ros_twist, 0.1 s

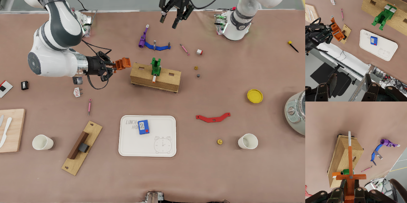R 409 -175 275, -39 55 -74, -92 -21 33, 14. L 325 66 456, 66 -41 -63, -3 82 -57, 52. Camera 852 20 1050, -33 -2 -94, -1 100 -2

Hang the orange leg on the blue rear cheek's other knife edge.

right_twist: {linear: {x: -0.080, y: 0.167, z: 0.109}, angular: {x: 0.04, y: 0.40, z: -0.83}}
right_gripper: {position: 0.000}
left_twist: {linear: {x: 0.063, y: -0.028, z: -0.026}, angular: {x: -0.06, y: -0.01, z: 0.02}}
left_gripper: {position: 0.052}
